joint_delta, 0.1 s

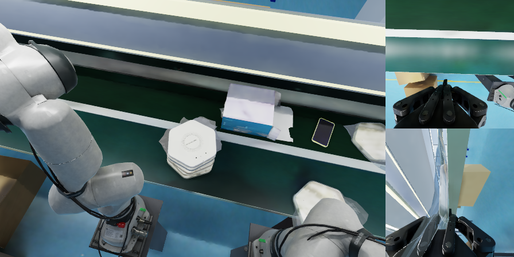R joints -118 55 8 -127 31 94 -86, 105 -505 9, 81 58 1, 1 1 -100, 25. L joints 30 14 32 -100 1 107 59, 277 832 305, -17 -1 -99, 3 -100 1, 0. Camera -116 1 1003, 50 12 -86, 23 -97 0

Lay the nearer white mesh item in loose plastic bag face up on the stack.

R498488503488506508500475
